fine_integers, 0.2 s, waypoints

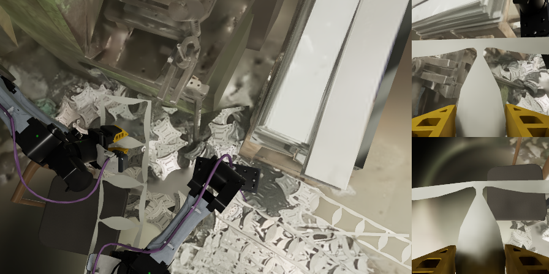R -323 16 873, -16 65 -74, 98 4 -17, 36. L 11 40 954, 45 -66 -59, -83 -8 -55, 35. Camera -109 -204 1969, 17 3 -98, 20 -98 0
-32298,1630,87284,-17601,-17219,-4847,3575,1108,3970,95424,17715,-20636,13652,3548

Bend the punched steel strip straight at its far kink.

-31447,2285,89681,-17383,-16127,-4210,0,893,4142,94474,17232,-22045,15110,0
